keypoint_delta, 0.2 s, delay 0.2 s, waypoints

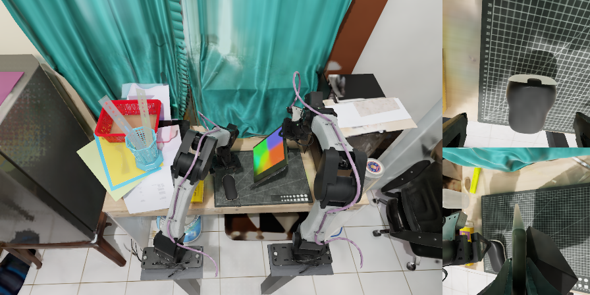R 230 806 616, -39 83 39, 91 41 2, 8. L 5 1008 561, 3 99 -10, 97 0 25, 83. Camera 1098, -1 82 57, 100 1 0

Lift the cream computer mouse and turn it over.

R500500500506503500494497500 L525522448494500500503499503
